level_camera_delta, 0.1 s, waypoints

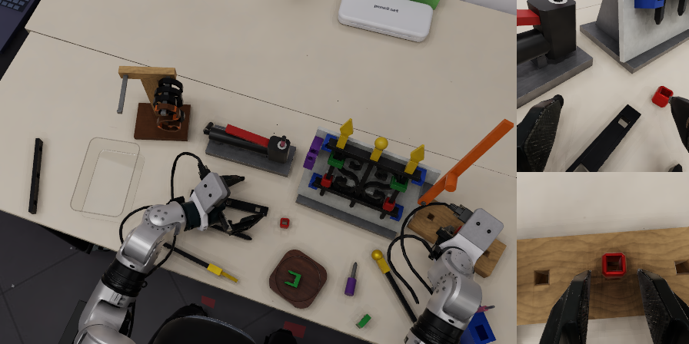R 370 883 208, 44 72 53, 77 0 -64, 36. L -19 873 279, 86 34 38, 45 -14 -89, 82. Camera 922, 0 93 36, 100 0 0

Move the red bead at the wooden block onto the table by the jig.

R505500504501500498501 L500500500500500500500
